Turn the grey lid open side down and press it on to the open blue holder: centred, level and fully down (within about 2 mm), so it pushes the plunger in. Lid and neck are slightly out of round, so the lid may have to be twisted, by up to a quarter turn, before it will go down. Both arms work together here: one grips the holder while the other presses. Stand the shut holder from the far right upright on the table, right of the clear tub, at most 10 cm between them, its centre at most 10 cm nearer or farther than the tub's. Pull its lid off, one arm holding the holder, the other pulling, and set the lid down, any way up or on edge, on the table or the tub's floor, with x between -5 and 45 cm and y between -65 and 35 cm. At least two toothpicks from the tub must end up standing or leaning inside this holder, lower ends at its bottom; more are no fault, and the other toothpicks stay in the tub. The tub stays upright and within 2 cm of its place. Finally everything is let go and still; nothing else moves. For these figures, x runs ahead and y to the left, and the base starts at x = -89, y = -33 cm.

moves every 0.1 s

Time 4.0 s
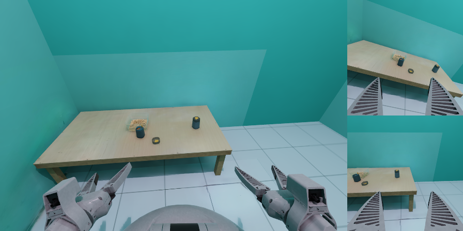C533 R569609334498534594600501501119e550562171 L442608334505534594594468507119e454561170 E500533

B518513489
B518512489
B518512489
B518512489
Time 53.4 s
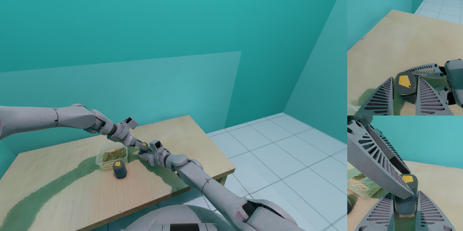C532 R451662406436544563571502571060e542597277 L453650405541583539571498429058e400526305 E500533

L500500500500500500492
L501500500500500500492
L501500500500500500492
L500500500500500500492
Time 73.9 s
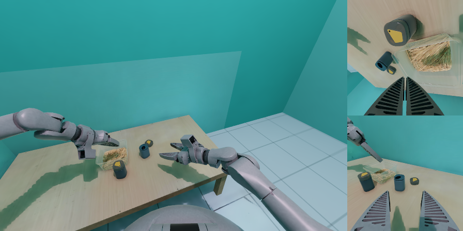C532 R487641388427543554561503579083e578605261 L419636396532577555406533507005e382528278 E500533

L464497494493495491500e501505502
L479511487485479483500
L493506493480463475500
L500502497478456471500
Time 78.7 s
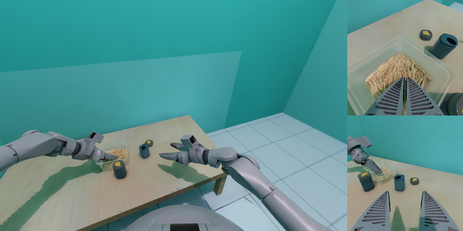C532 R487641388427543554561503579083e578605261 L411663394536581546588488454005e386547281 E500533

L499505499
L499503498
L499503498
L499503498
L499503498
L499503498
L499503498
L499503498
L499503498
L499503498
L499503498
L499503498
L499503498
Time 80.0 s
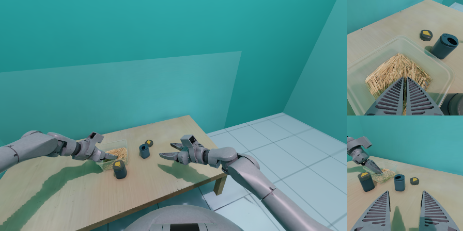C532 R487641388427543554561503579083e578605261 L411663395536581547588488454005e386547281 E500533

L499503498500499500496
L499503498
L499504497
L498503497
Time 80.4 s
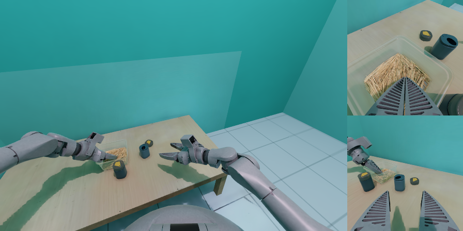C532 R487641388427543554561503579083e578605261 L411663395536581547588488454000e386547281 E500533

L498503498
L498496498499500500509
L498489497
L499470498
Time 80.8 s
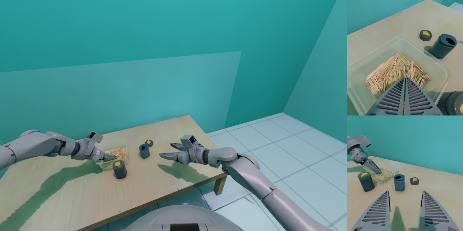C532 R487641388427543554561503579083e578605261 L411660394536581546588488454000e385545279 E500533

L501454500
L506452503505495500500
L512457503509491501500
L517472497510490501500e491488469
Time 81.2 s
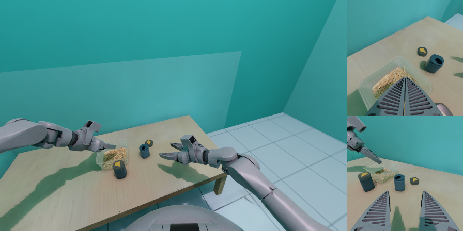C532 R487641388427543554561503579083e578605261 L414640397531576558592492461000e381537271 E500533

L518480498511489501500e494492474
L522496489509489501500
L523490493510490500500
L514491498511510516500
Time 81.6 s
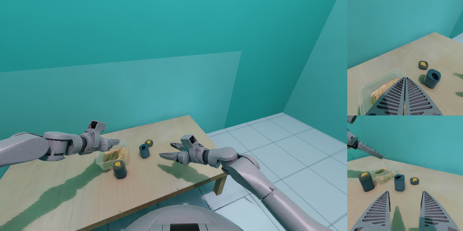C532 R487641388427543554561503579083e578605261 L421633397520566572595503470000e379534264 E500533

L506500496510529534500
L502502497510535541500
L502501498510536541500
L501503497510537542500
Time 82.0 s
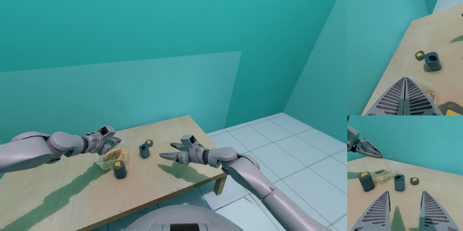C532 R487641388427543554561503579083e578605261 L422632398519565573557554438000e379534264 E500533

L500503496510538544500
L503503496510540545500
L503505495511541547500
L501504497512542548500
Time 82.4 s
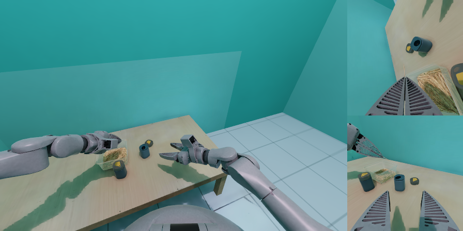C532 R487641388427543554561503579083e578605261 L423631398517565574486576437000e379534263 E500533

L501505496511542549500
L500505496511542549500
L499503497511542549500
L510500500508531536500
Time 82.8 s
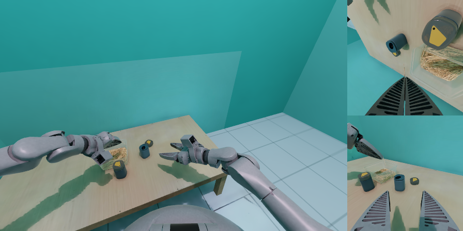C532 R487641388427543554561503579083e578605261 L425632397517564575418551474000e379535263 E500533

L522497502505520523500
L531494504504514514500e501524502
L533495505504512513500e503528502
L533510497501512513500
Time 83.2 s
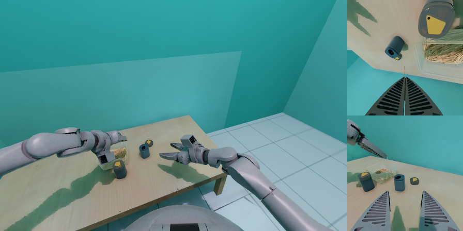C532 R487641388427543554561503579083e578605261 L435631398516564575404529496000e380542265 E500533

L535505500502513513500
L530497507504512512500
L526498506503510509500e506521508
L521499505503508508500e506519506
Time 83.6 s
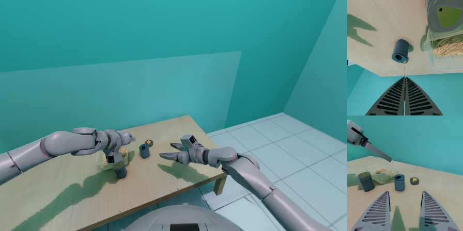C532 R487641388427543554561503579083e578605261 L445632400517564575402513512000e382549269 E500533

L513503500501504504500
L511502500501503503500
L509500502501504504500
L510501501501504504500
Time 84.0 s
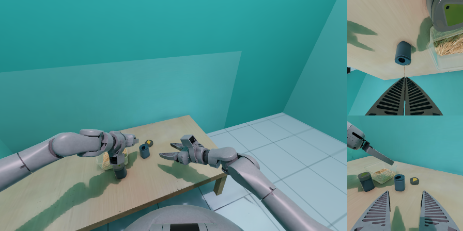C532 R487641388427543554561503579083e578605261 L449634400517564575402507517000e384553271 E500533

L508499502502503504500
L509500501501503503500
L508500502501503503500
L507500502501503503500
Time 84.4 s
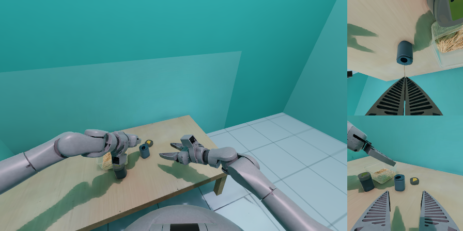C532 R487641388427543554561503579083e578605261 L452635400517564575402502521000e385554273 E500533

L507500501501503503500
L505499501
L503498501
L502499500
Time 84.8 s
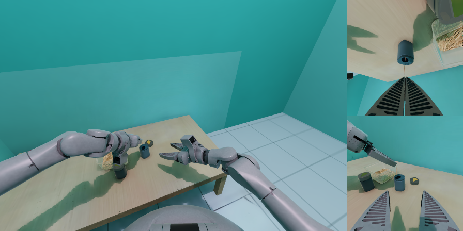C532 R487641388427543554561503579083e578605261 L453635400517563575403500522000e385555273 E500533

L501499500e501504498
hold
L502502498
hold
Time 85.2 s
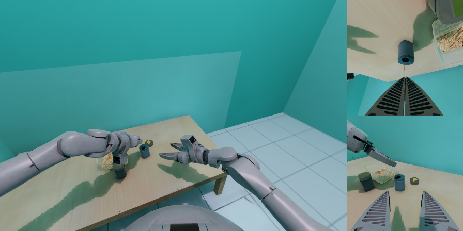C532 R487641388427543554561503579083e578605261 L453635400517563575403500523000e385556273 E500533

hold
hold
L499507500
L498516499
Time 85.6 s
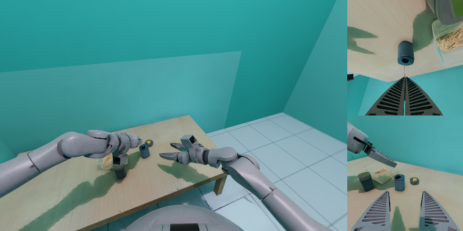C532 R487641388427543554561503579083e578605261 L453636400518563575403499523000e385556273 E500533

L498520499
L500517500
L501513500
L500507500
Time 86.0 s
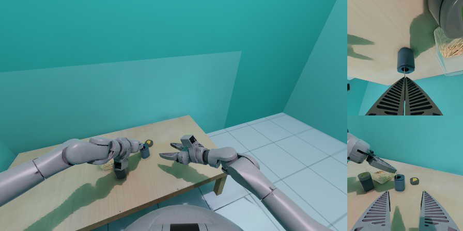C532 R487641388427543554561503579083e578605261 L453643399518564575403499523000e386559273 E500533

L500506500
L500506500
L500507500
L500506501
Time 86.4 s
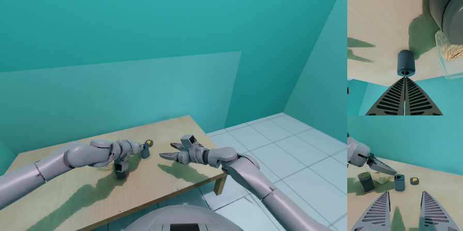C532 R487641388427543554561503579083e578605261 L453645399518564575403499523000e387560273 E500533

L500506501
L500506501
L500505500
L500502501500499499514
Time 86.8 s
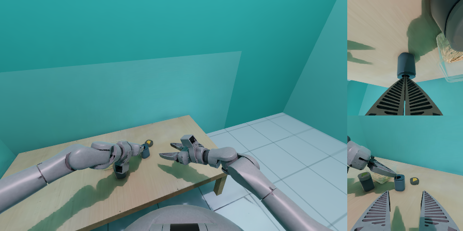C532 R487641388427543554561503579083e578605261 L453648399518564575403499523003e387561273 E500533

L500500501500500499508
hold
L499499502
L499499502
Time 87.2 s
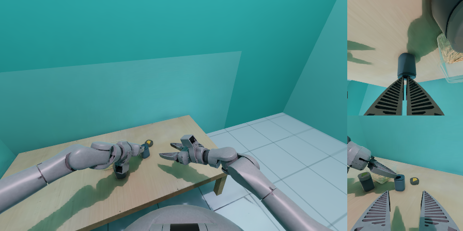C532 R487641388427543554561503579083e578605261 L453648399518564575403500524007e387561273 E500533

hold
hold
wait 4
L500490500
L499480499
